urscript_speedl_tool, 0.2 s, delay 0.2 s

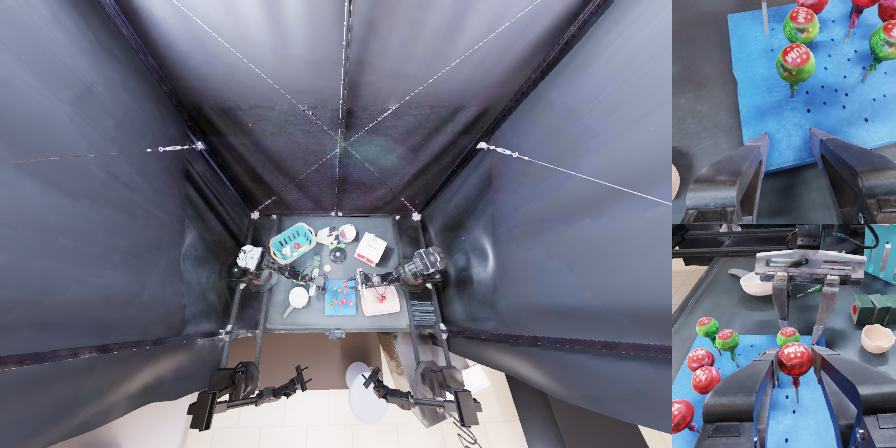R 87 1136 177, -97 23 -8, -8 3 100, 22. L -17 1214 181, 80 58 -13, -17 0 -99, 31. Camera 1246, 3 90 44, 100 -3 0

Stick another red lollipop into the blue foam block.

speedl(in_tool([0.002, 0.000, 0.001, 0.00, 0.00, 0.00]), a=5) # right
rq_move(226) # right
speedl(in_tool([0.000, 0.000, 0.000, 0.00, 0.00, 0.00]), a=5) # left
rq_move(129) # left
